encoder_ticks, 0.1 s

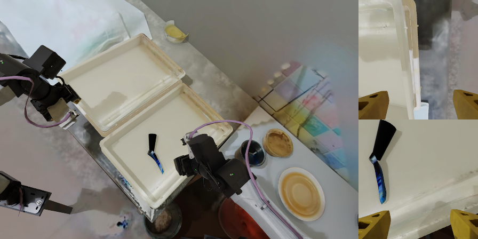R joints 51 86 77 -52 7 12, 247 -129 188, 39 28 -88, 60 -80 1, 58. L joints -14 84 83 -75 8 109, 286 307 207, 21 -19 -96, -80 53 -28, 61. Camera 0 1 884, 48 -8 -87, 23 -95 22
2624,3030,2920,1453,2127,2187,58,1890,3006,2998,1200,2136,3286,61

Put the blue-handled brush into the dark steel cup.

2721,3097,2957,1507,2136,2193,58,1888,3016,2998,1200,2135,3272,62
